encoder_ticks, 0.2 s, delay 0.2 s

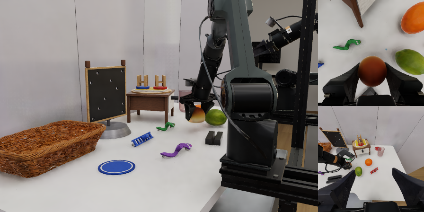R joints 2 0 -28 -2 61 -1, 114 -307 280, 87 3 -49, 5 -100 4, 100. L joints -61 128 -86 17 38 -44, 271 -97 56, 30 -17 -94, -49 -87 0, 57. Camera -123 877 282, 48 -86 -18, -87 -49 0
2073,2044,1725,2021,2739,2042,100,1359,3505,1067,2244,2476,1547,57

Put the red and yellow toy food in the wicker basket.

2073,2044,1725,2021,2739,2042,100,1360,3496,1069,2243,2476,1548,53
